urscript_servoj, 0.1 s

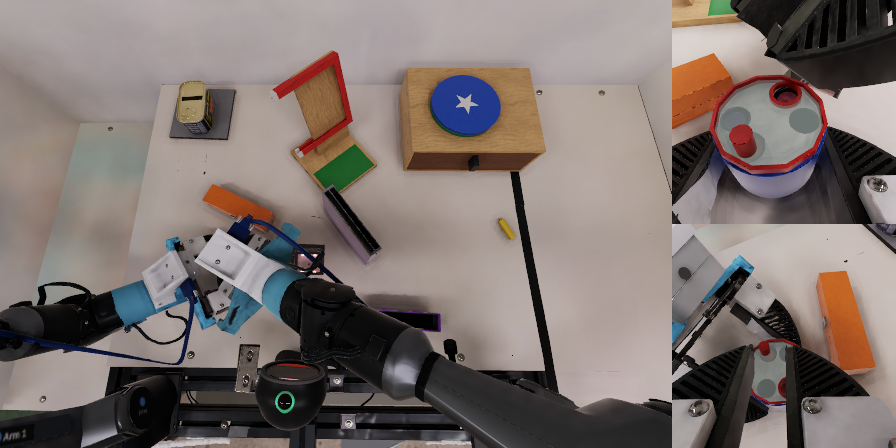R joints 63 100 -58 -33 5 36, 226 141 101, 37 66 -65, 87 -50 -1, 21. L joints 20 100 -11 85 -59 -7, 230 155 19, 44 -75 -50, -86 -51 0, 64. Camera 142 -26 585, 28 1 -96, 0 -100 -1
servoj([1.0963, 1.7411, -1.0123, -0.5722, 0.0889, 0.6239]) # right
rq_move(199) # right
servoj([0.3531, 1.7493, -0.1948, 1.4783, -1.0346, -0.1181]) # left
rq_move(82) # left

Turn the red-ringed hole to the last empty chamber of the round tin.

servoj([0.9949, 1.8156, -0.9200, -0.6434, -0.3279, 0.4884]) # right
rq_move(200) # right
servoj([0.3531, 1.7541, -0.1913, 1.4802, -1.0121, -0.1175]) # left
rq_move(114) # left
